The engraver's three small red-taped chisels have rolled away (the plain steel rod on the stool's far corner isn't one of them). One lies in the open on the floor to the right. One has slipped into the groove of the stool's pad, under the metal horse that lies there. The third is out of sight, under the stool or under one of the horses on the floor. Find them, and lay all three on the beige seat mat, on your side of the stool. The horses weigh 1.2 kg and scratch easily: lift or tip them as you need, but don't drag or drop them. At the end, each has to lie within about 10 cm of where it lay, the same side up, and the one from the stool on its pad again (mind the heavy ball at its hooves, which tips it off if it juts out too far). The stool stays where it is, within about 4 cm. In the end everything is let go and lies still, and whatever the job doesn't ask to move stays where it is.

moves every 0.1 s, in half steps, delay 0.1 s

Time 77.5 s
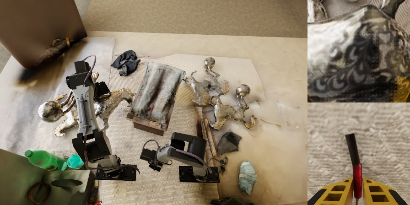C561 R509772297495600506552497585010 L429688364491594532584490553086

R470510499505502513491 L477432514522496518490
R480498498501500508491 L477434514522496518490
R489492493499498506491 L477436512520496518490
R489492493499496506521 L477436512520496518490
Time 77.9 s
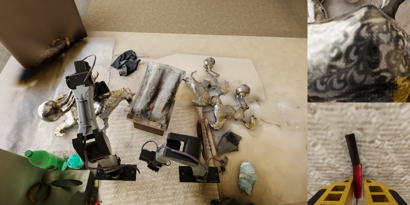C561 R507774298492599507553498585010 L429687364491594533584490553086

R489492493499498506521 L477436512520496518490
R489492493499498506516 L477436512520496518490
R500500500500500500500 L500500500500500500490
R500500500 L500500500500500500490
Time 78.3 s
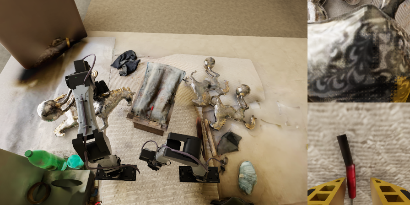C561 R508774299494599510554494584029 L429686365489593534584490553086

hold
R498500496
R496500496
R496500496
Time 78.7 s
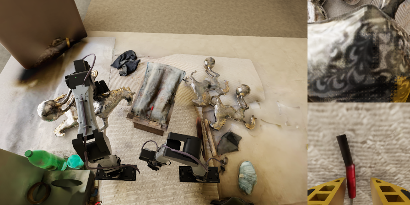C561 R508774299494599510554494584030 L429686365490593534584490553086

R488468499500500504500 L492488503505498507490
R478436502499500506500 L485474505509498511490
R473406510501502512500 L479462506515496513490
R452380520504502524500 L475450510518496518490
R444360523503512532500 L477450508516496518490
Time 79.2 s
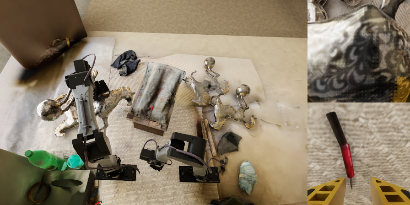C561 R512769299503600508554492584030 L429685365489593535584490553086

R452352520501520534500 L482454502515496513490
R460338524502526538500 L484454500515496513490
R461326530504530541500 L488454503515498511490
R465318535506530541500 L488454503515498511490
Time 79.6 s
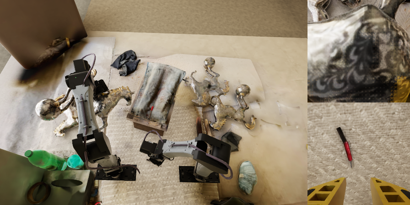C561 R511748302497600508563495578030 L428685366487593535584492553086

R467318535506530539500 L488454503515498511490
R470320539506530539500 L488454503515498511490
R472322544506530539500 L488454503515498511490
R471342555505534535500 L488454503515498511490
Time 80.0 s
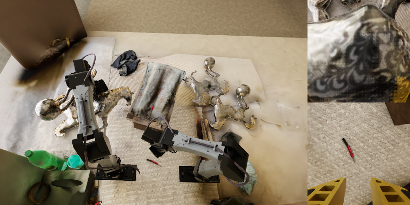C561 R510721310489599511576502565030 L428685366487593535584492553086

R470360565503538530500 L488454503515498511490
R478392568504548518500 L490456501515498509490
R486418567503554506500 L492460499513498507490
R488436567502560502500 L496470498510500505490
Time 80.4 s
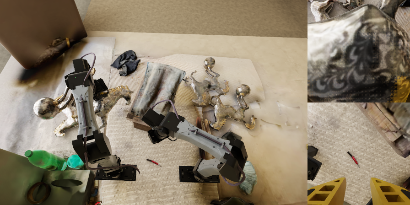C561 R507706320486598513587506548030 L426683366484591538584492554086

R487440573504564502500 L496482500506500503490
R485446577506566503500 L498488500
R485452579506566503500 L498488500
R484456583506566503496 L498488500
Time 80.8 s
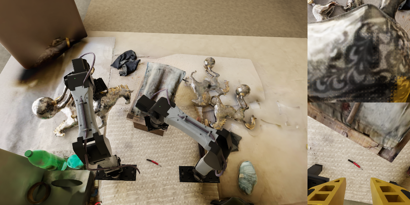C561 R505702331496599513598501519030 L426681366483590540584492554086

R486458583504566502500 L498488500
R486460581506566503500 L498488500
R487464577506566503500 L498488500
R490472561508554503500 L500492500
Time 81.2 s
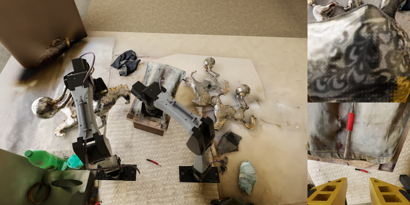C561 R502701345506599509599496486026 L426681366483590540584492554086

R492480547510544503500 L500494498
R493492531513524507500 L500496498
R494500526515510511500
R500508516513504509500
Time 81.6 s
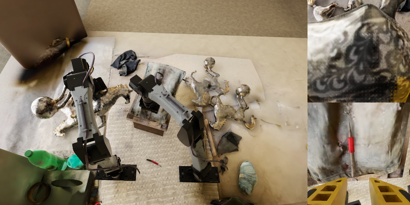C561 R500704354509599508594495467026 L426680366482590541584492554086

R510510503510500505500
R505490492507500507500
R501472484505500507500
R499458488507500509500
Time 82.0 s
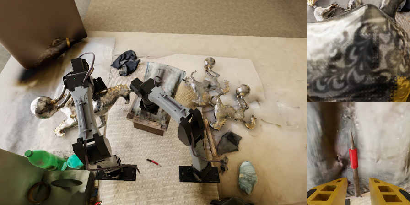C561 R500712355509599507594494466026 L426680366482589541584492554086

R499458488509500509500
R497458490509500509500
R499458488509500509500
R499458488509500509500
R499458488509500509500
R499458488509500509500
R499458488509500509500
R499458492509500509500
R496462496507500509500
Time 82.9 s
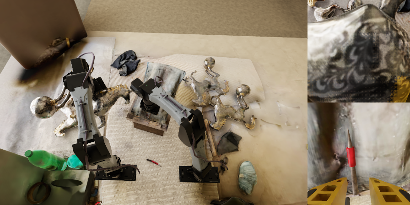C561 R501711354509599508594495465026 L426679366482589541584492553086

R496474496505500507500 L500504502
R496484498 L500504502
R496486498 L500504502
R494486497 L500504502
R496486498 L500504502
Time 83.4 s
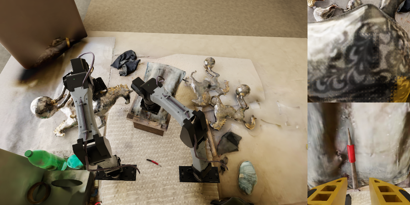C561 R501709354507599510594497465026 L426679366482589542584492553086

R496486498 L500504502
R496486498 L500504502
R496486498 L500504502
R496486498 L500504502
R496486498 L500504502
R496486498
R494500495502496502500 L498504502
R492516495502494502500
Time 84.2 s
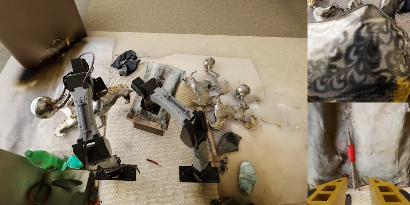C561 R501708354506599510594498465026 L426679366482589542584491554086

R493534493500492502500
R495542493498490500500
R495542491498488498500
R495538491498488498500
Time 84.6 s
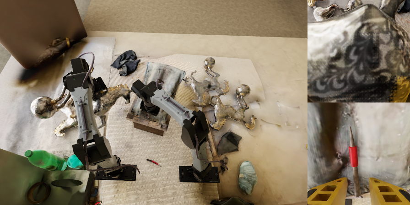C561 R500713354505599512594499466026 L426679366482589542584492554086

R495526493498488498500
R501524494496492496500
R503524494494494495494
R503524494494494495494
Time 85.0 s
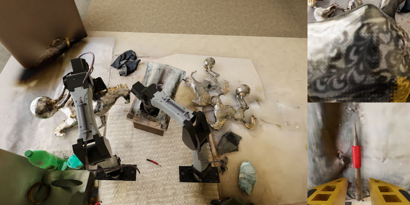C561 R499714354503599513595501468025 L426679366482589542584492554086

R503524494494494495493
R502522496496494496500
R502522496496496496494
R502522496494496495500
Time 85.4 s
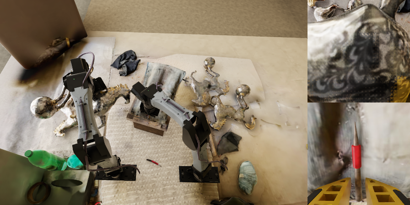C561 R499715354503599513595502469016 L426679366482589542584492554086

R502522496495496493495
R502522496496496496500
R502522498496496496489
R502520498496496496490
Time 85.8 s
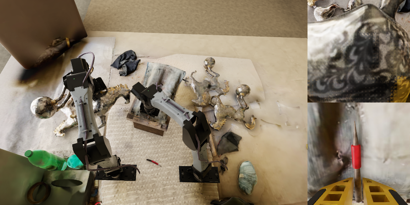C561 R499715354503599513595502469009 L426680366482589541584492554086

R502520498495496493493
R502520498495496493493
R502520498496496496493
R502520498496496496493
R502520498495496493493
R502520498495496493493
R502520498496496496493
R502520498496496496493
R502520498495496493493
R502520498495496493493
R502520498496496496493
R502520498496496496493
R502520498495496493493
R502520498495496493493
R502520498496496496493
R502518498496496496493
R499490490495498493493
R498462480495498493493
R492444483495498493493
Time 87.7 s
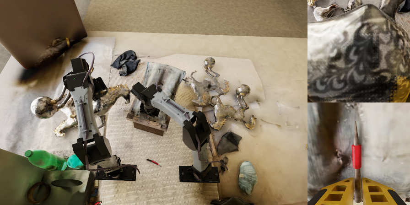C561 R500714352504599512595500469008 L426680366482589541584492554086

R484444495498500496493
R489428489504490502493
R500422474508480505493
R502454460509462509493
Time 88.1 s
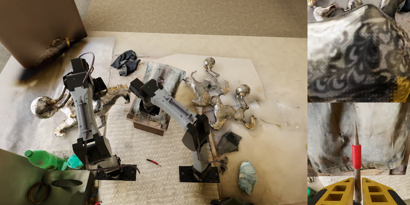C561 R500702348505599510596498471008 L426680366482589541584492554086

R499472452515448515493
R513492431513438513493 L516500503500504500490
R522508416508434505493 L531502507500508500490
R528512412506432501493 L559504512500514500490
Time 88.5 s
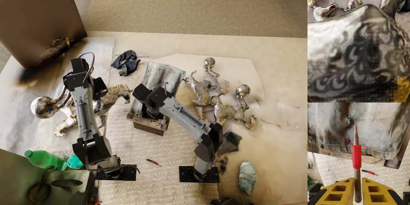C561 R502697339494598518599508493008 L426680366483589541584492553086

R526510416508430501493 L579506515500518500490
R523514424510430503493 L593508515500518500490
R519520427512430503493 L595510513498518500490
R516532433512430503493 L593514511496516502490
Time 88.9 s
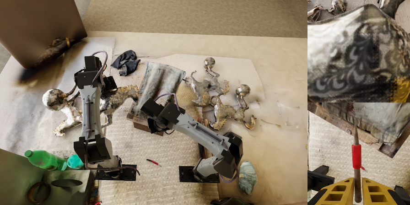C561 R507699326484597520596511526008 L441679370489589544591491540086

R514540437512428503493 L591516511496514502490
R514574437505434494493 L589518514496514502490
R514604433501442488493 L589516518498514502490
R509640443496450480493 L588510522500514504490
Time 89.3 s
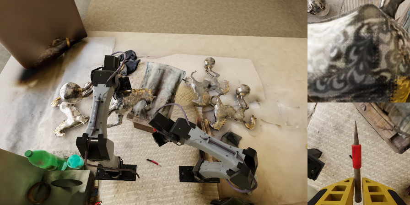C561 R510706315475595520582510556008 L458681372496590544596491526086

R508658457492456477493 L588504522502514504490
R509658469492458477493 L588502522502514502490
R511660471492458477493 L586502522502514502490
R513656469492458479493 L588504522502514502490
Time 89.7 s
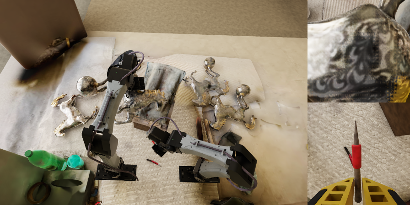C561 R510731310478596515570505571008 L476683376503590544599491512086

R515652467492458479493 L588506522502514504490
R519636468492464479493 L590506523502516504490
R519620470492468481493 L590504521502516502490
R516596477493476485493 L585506518502516502490
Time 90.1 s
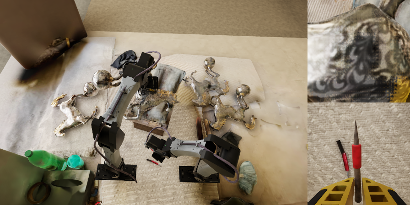C561 R510753307482598510557502582008 L493684380509590543600491498086

R516582481495484489493 L579510515500516504490
R516572483495490491493 L561518512500514504490
R518568484495492491493 L546528506500510504490
R517558486493492489493 L524538500
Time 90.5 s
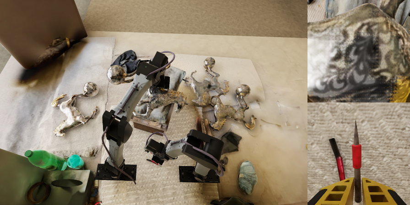C561 R510765306482598509553501585008 L507687384513590542599491488086

R517550486493494489493 L512544501
R515544487495494491493 L499560490495500506490
R513542487495494493493 L488572481491498507490
R515530491497498492493 L486564479493498507490
